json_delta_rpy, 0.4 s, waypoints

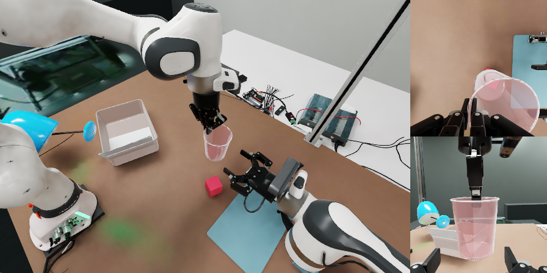R 457 161 247, -3 100 -1, 100 3 0, 88. L 457 271 309, 0 -6 -100, 3 -100 6, 8. Camera 155 -2 772, 46 43 -77, 69 -72 0

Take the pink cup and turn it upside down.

{"right": {"position": {"x": -0.2, "y": 50.0, "z": 11.8}, "rotation": {"roll": 2.3, "pitch": 0.3, "yaw": 0.0}}, "left": {"position": {"x": -0.3, "y": -0.6, "z": 0.0}, "rotation": {"roll": 0.0, "pitch": -0.1, "yaw": -0.2}, "grip": 0.00}}
